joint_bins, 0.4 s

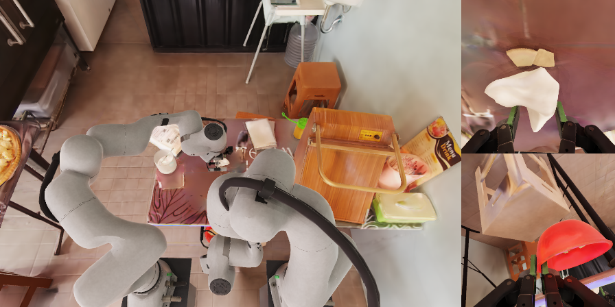R joints 46 28 25 -157 -107 129 24, 177 -7 -45, 63 -4 -77, 36 90 25, 5. L joints -134 -70 109 -121 100 122 99, 560 43 29, 29 -2 -96, -7 100 -5, 49. Camera -106 -15 1124, 52 0 -85, 2 -100 1

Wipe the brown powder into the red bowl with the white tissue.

128 128 128 128 128 128 128 0 137 134 125 106 133 128 113 25
